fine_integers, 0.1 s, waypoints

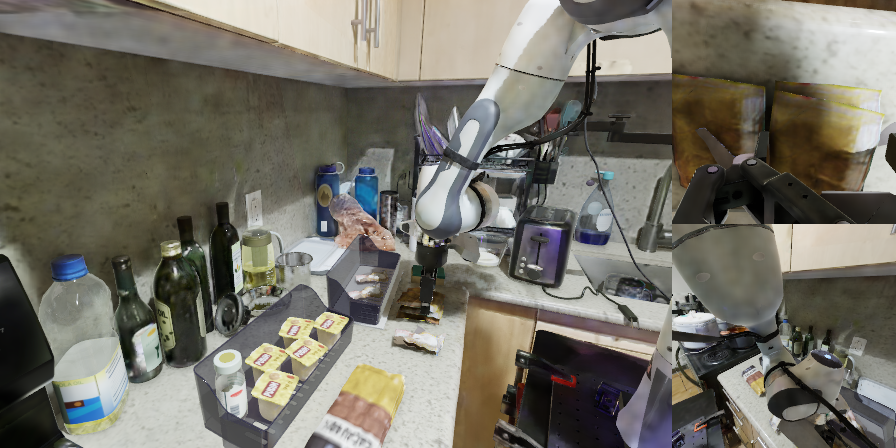R 431 -187 33, 0 0 -100, -26 97 0, 84. Camera 200 578 487, 52 -80 -31, -84 -55 1
43066,-18748,3309,4127,-31117,-69,8422

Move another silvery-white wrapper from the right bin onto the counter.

43020,-18716,3527,4058,-31295,80,8476
